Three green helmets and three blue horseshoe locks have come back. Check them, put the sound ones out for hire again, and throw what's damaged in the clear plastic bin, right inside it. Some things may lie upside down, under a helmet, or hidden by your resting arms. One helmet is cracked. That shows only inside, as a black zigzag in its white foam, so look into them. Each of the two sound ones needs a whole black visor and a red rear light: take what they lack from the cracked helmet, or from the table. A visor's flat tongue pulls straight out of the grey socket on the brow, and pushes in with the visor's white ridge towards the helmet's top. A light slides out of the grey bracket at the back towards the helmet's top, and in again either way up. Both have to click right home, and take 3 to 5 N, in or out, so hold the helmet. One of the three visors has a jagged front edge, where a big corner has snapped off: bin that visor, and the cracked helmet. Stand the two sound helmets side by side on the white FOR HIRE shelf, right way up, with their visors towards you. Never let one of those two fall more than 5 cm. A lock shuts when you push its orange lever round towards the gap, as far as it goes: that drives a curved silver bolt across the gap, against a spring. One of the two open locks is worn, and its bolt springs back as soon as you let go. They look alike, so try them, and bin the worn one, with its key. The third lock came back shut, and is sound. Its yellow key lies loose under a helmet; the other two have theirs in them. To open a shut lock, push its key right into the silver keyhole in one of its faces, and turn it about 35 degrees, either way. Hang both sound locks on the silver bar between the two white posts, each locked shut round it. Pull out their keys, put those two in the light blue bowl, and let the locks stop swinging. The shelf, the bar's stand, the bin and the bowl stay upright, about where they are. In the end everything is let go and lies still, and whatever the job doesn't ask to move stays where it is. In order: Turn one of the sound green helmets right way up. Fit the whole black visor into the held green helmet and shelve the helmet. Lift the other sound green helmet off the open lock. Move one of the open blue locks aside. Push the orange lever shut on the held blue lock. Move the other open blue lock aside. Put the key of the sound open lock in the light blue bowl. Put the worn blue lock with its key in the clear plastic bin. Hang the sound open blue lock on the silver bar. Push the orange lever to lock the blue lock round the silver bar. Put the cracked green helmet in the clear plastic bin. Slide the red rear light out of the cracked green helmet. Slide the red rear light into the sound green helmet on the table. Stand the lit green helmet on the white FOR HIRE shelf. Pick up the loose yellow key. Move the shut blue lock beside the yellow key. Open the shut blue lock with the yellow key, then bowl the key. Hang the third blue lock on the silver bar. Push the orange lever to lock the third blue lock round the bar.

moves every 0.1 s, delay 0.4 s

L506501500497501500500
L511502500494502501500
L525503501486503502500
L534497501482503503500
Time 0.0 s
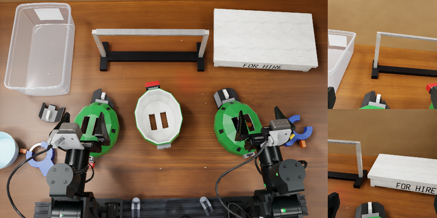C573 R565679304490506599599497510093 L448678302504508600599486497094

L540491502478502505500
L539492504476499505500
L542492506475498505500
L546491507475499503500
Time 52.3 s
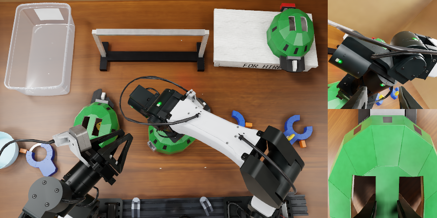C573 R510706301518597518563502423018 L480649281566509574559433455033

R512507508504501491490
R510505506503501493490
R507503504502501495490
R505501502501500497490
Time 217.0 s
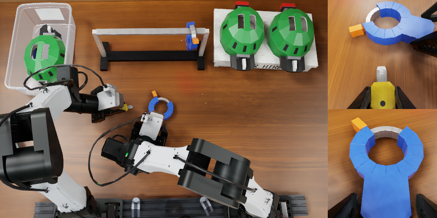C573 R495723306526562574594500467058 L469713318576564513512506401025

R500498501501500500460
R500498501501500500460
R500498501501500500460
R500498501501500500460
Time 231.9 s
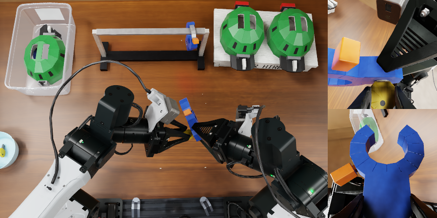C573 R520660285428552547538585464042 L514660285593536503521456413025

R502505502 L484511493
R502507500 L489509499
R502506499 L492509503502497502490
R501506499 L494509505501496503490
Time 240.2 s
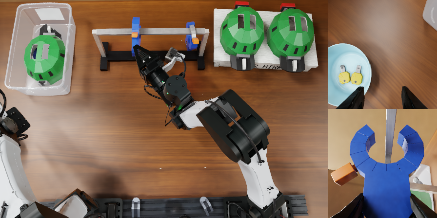C573 R480687355441490580499599513042 L391691297458586528573514567038

L562471538512515494486
L562470538512515494500
L562472538511515494500
L562475539509515494500
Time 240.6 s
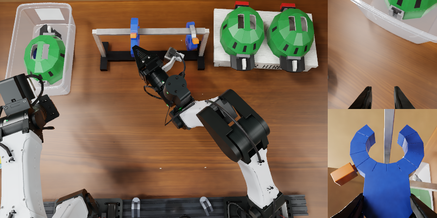C573 R480687355440490579500599512042 L415689310471586541587506549017

L563475539509516494500
L563474539510516494500
L564474538510517494500
L564474537509517494500
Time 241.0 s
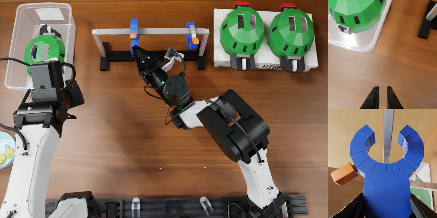C573 R480687355439490579500599512042 L435682322483583553594499533010

L564475537508517494500
L564476536508517494500
L554483533507515495500
L544490529506512496500
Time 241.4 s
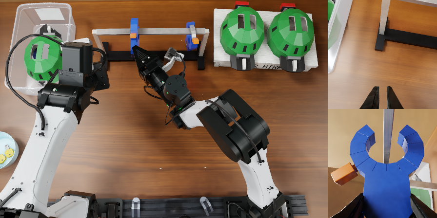C573 R480687355439490579500599512042 L455676334496579562599493515010

L528495520504509497500
L519497514503507498500
L513494508503505499500
L511491506503505499500
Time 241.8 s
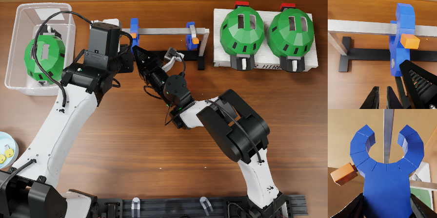C573 R480687355439490579500599512042 L472673346509574567599488500010

L510489504503504499500
L510489504503504499500
L509489503503504499500
L509490503503504499500
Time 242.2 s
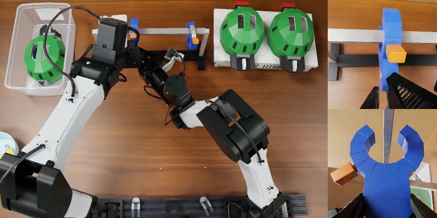C573 R480687355439490579500599512042 L476675350512574566599487497010

L508492502502504499500
L505495501501503499500
L503497501
hold
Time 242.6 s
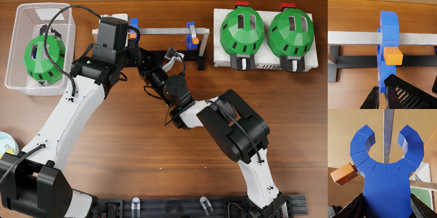C573 R480687355439490579500599512042 L477674350513573567599486496010

hold
hold
hold
L500502502
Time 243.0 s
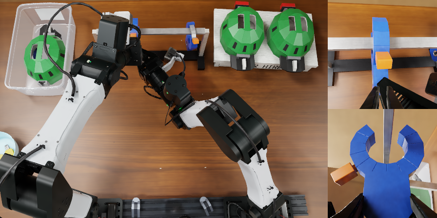C573 R480687355439490579500599512042 L478672351515572568599485493010

L500504503
L500508507
L501511511
L501514513499501500500
L500515513
L498510511
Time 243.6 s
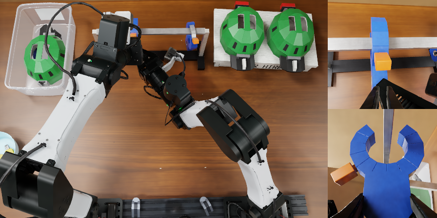C573 R480687355439490579500599512042 L479673352516572568599485493010

L497507508
L497502505
L496501503
L495501502
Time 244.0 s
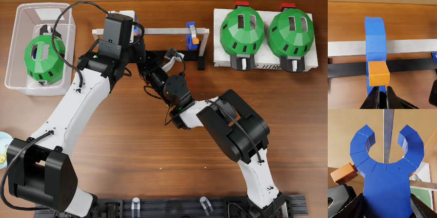C573 R480687355439490579500599512042 L481678355517573567599485491010

L495501502
L495498504
L495496506
R499499499 L495491510
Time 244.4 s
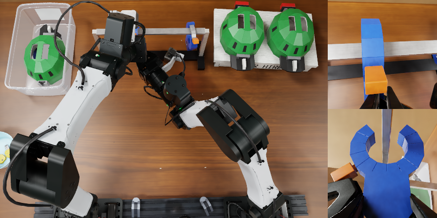C573 R480687355439491579500599512042 L481678356517572567598485490010

R498500498 L494485513
R498500498 L493481517
R498500498 L492480519502498500500
R498500497 L492483520
R498500497 L492487520
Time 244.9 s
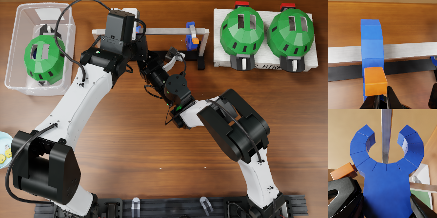C573 R481687356440491580500599512042 L482678358519573565598484489010

R497499497500498500490 L492491520
R497498497 L492493521
R497497497 L491496520
R496496496501498500490 L491498520500498501500
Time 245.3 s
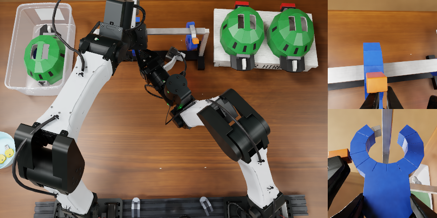C573 R481687356441490580500599512042 L482673363519573566598484489010

R496495496 L491501518
R496494496502498501490 L492504518
R496492496502498501490 L491508515499497502500
R496491496503498501490 L491509513499497502500
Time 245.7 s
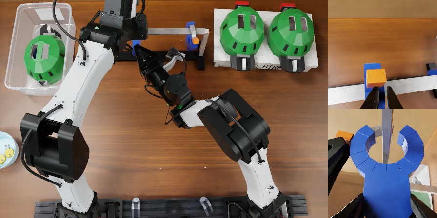C573 R481687356441490580500599512042 L482672370520573566598484489010

R495490496503497501490 L490510509498497502500
R494488495503497501490 L490510507498498502500
R494488495504497501490 L490509505498498501500
R494488495504497501490 L490509503498498501500
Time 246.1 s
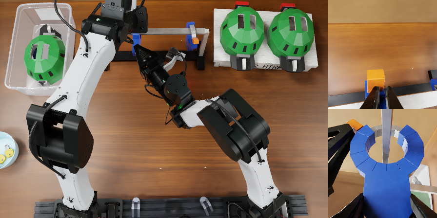C573 R481687356441490580500599512042 L483673375519572566598484489010

R494488495504497501490 L490508502498498501500
R494488495504497501490 L491508502498497502500
R494488495504497501490 L491508502498497502500
R495489496503497500490 L491509501498497502500
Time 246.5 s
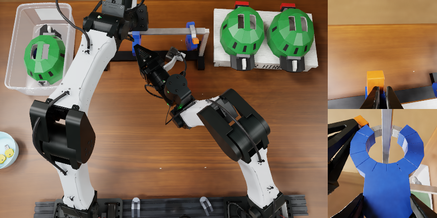C573 R481687356441490580500599512042 L483674377519572566598484489010

R495490496503498500490 L491509500498497502500
R495490496503498500490 L492509500498498502500
R496490497503498500490 L492509500498498502500
R496491497503498500490 L493508500498498502500
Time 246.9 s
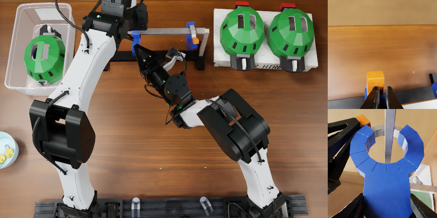C573 R481687356441490580499599512042 L483673377520572567598483489010

R497491497 L494507500
R497490498 L495507501
R498491498 L496507501
R498491498 L496506501
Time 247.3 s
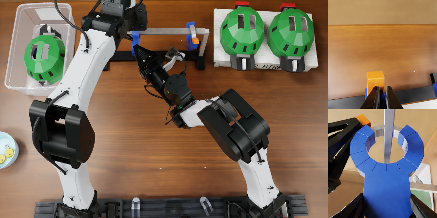C573 R480687355440490579499599512042 L482674377519573566598484490010

R498491498 L496506501
R498491498 L496506501
R498491498 L496506501
R498491498 L496506501
R498492498 L496506501
R498491498 L496506501
R498491498 L496506501
R498491498 L496506501
R499493499502500501490 L497504500
R499494499 L497502500
R501498500500501500490 L497496498500499501500
R502501502499501500490 L498491497
R503502502 L498484493501500500500
R505504503498502500490 L498478489
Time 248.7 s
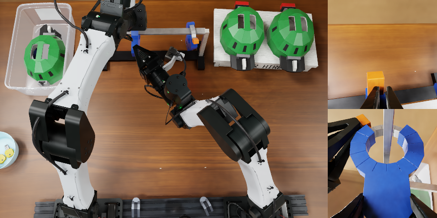C573 R480687355439490579500599512042 L482674377519573566598484490010

R505504504498503501490 L498472484
R507503505498503501490 L499466480503501498500
R510504508497504501490 L502465481504502498500
R512507510496505501490 L505467482504502497500
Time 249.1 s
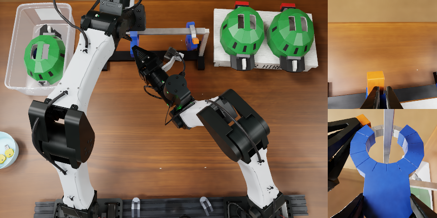C573 R479687355438490578500599512042 L480674376517574565599485491010

R513509511495506501490 L507472484504503497500
R513510511495506501490 L508473486504503497500
R513509511495506501490 L508473487504503497500
R512509510495505501490 L508473488504503497500
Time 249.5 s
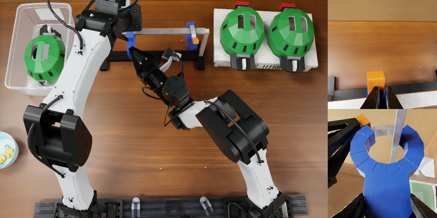C573 R477685353436488576500599516042 L478671374514575564599486494010

R509510507495504501490 L509473488505503497500
R508511506496504501490 L509472489505503497500
R507515505497503500490 L509473490505503497500
R505519504497503500490 L508479493504503497500
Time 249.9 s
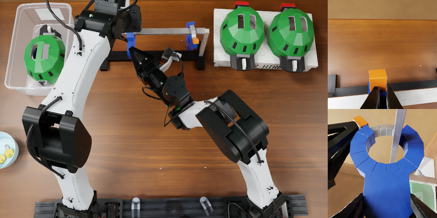C573 R477686353436488576500599515042 L477671373514576564599487494010

R504521504497502500490 L507489495502502498500
R504526504496502499490 L506499497
R503528504495501498490 L506504499
R503528504495501498490 L506503499
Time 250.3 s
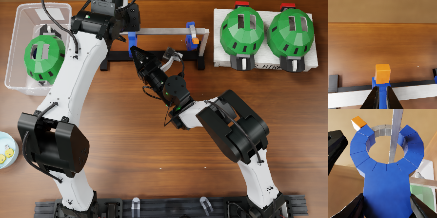C573 R478685354438488578499599515042 L477666371515573567599486493010

R503528504495501497490 L505502500
R503528503495501497490 L503502500
R503528503495501497490 L501502500
R503528503495501497490
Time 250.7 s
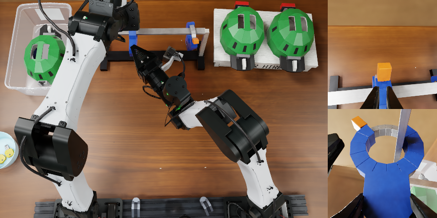C573 R479684354439486578497599516042 L477664371515572567599486493009

R503525503496501498490
R502516502497501499490
R501506500
hold
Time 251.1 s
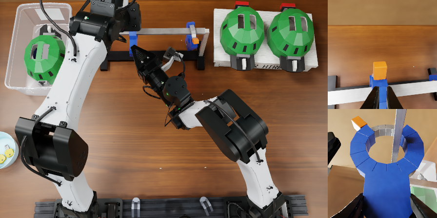C573 R479686354439487578498599515042 L478664370516572567599485492009

hold
hold
hold
hold
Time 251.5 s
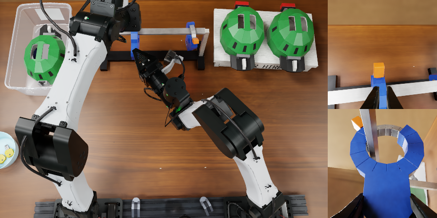C573 R479691355439490579499599512042 L478664370516572567599485492009

R500500499500500500534 L498501496501500500500
R500500499500500500534 L496502491503499500500
R500500499500500500527 L489501476507498500500
L483495465512497499500
R500502499 L477492453515496500500
R500502499 L472495449516495500500
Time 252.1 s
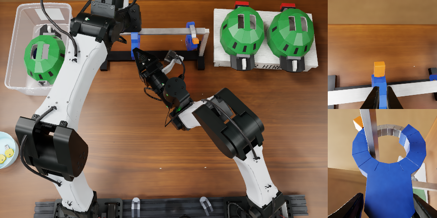C573 R480691355440490579499599512060 L478666370516573567599485492009

L467501446516494501500
L465505445516493502500
R501502499 L463507444516492503500
R502503498 L462507445517492503500
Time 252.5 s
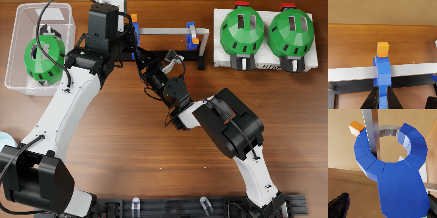C573 R480691355440490579499599512074 L475667357518562576598483490009

R503505496 L461507446517492503540
R505507493 L462508446517492503540
R507508491 L464507448517492503540
R509509489 L466507449516492503540
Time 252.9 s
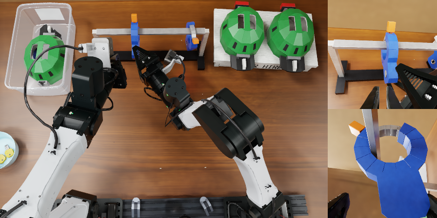C573 R480691355440490579499599512074 L467668337517544588598483490009

R512507484 L470506455515493503533
R515503480 L474506459513494503514
R522496476501501496500 L482505471508497503500
R528487474503502493500 L489504481505499503500
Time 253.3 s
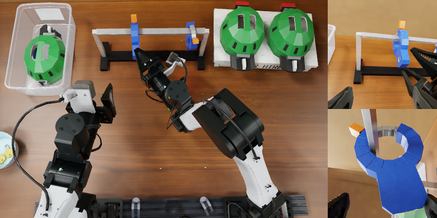C573 R481692353440489579499599513074 L457671317511524596598484493070

R539480472507505484500 L495501492502500503500
R549479472511508475500 L498503497
R557480473513510468500 L499504500
R560481473515511464500 L498504500
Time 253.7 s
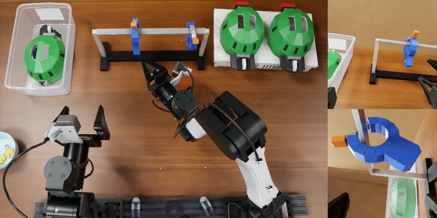C573 R487696346440493580502600509074 L448671303504508600599485497093

R561482473516511462500 L497504500
R562482473516512460500 L497504500
R562483472516512459500 L497503500
R562482472516511459500 L498502500
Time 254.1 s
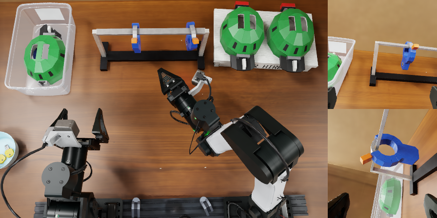C573 R503690335445502583525596514074 L448671302505506600599485496093

R562483472516511459519
R562483472516511459519
R562484472515511459509
R561484472515511459500
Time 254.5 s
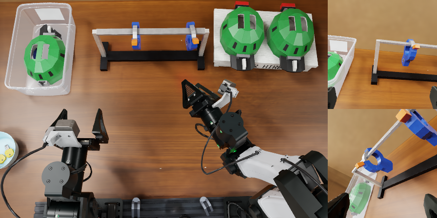C573 R523684325457511590561577520074 L448672302504507600599487497093

R557484472514510459500
R554485473513509460500
R538489479510505467500
R522493485507500473500
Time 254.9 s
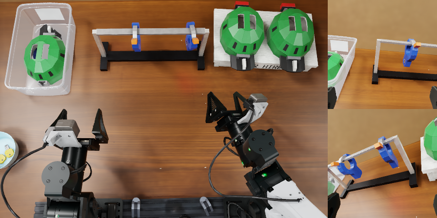C573 R545678315474513596588544518093 L448672302504507600599487497093

R505499492502496482500
R497501497501495489500
R493502499500494494500
R494502499500496497500
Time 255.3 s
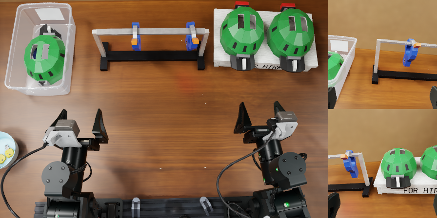C573 R565672306494506600599510506093 L448672302504508600599487497093

R495502499500497498500
R496502500499497498500
R497503500499498498500
R496503500
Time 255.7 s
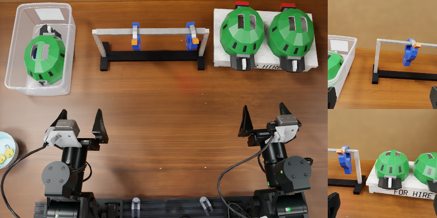C573 R566672305493505600600499507093 L448672302504508600599487497093

R498503500
R500503500
R500502500
hold
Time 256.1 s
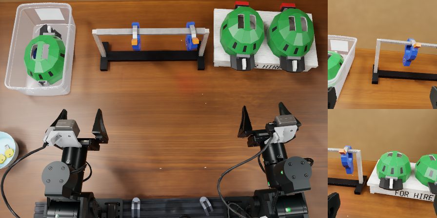C573 R566671305491505599600498509093 L448672302504508600599487497093

hold
hold
hold
hold
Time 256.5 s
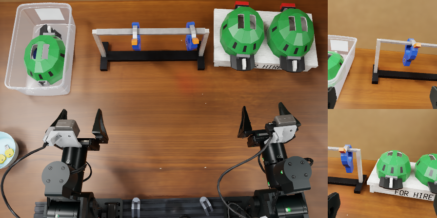C573 R566672305491506599600497509093 L448672302504508600599487497093

hold
hold
hold
hold
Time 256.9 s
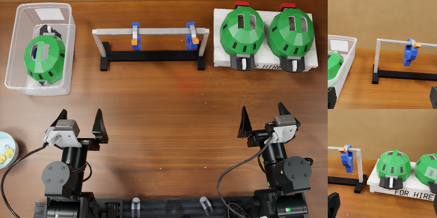C573 R566672305491506599600497509093 L448672302504508600599487497093

hold
hold
hold
hold
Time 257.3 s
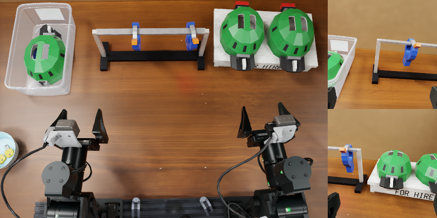C573 R565672305491506599600497509093 L448672302504508600599487497093

done
